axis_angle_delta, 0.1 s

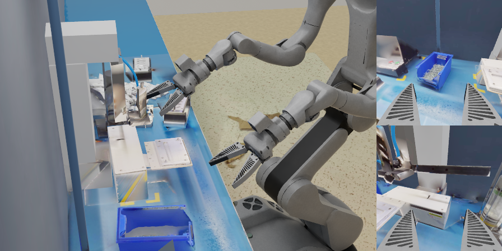R 518 -231 192, 90 0 -44, 1 -100 3, 119. L 511 243 186, 89 2 -46, 1 -100 -1, 119. Base. Camera 1222 1338 1143, -41 -75 -52, -88 47 0

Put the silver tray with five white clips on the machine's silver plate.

right position: 0.0 0.0 0.0
left position: 0.0 0.0 0.0
base: 1.0 -0.1 0.9
